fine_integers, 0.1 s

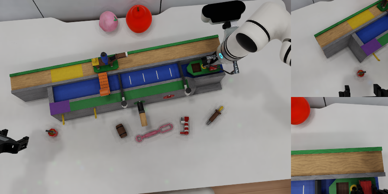R 455 -183 104, 17 2 -99, 8 -100 -1, 21. L 296 365 171, 31 -15 -94, -43 -90 0, 52. Camera 165 48 932, 25 -3 -97, -12 -99 0
45542,-18327,10391,-31153,-1223,-2685,2084,29640,36457,17133,29482,-6641,5268,5197

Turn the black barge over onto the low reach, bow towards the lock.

45532,-18445,10277,-31210,-1340,-2695,3584,29636,36456,17134,29482,-6638,5270,5112
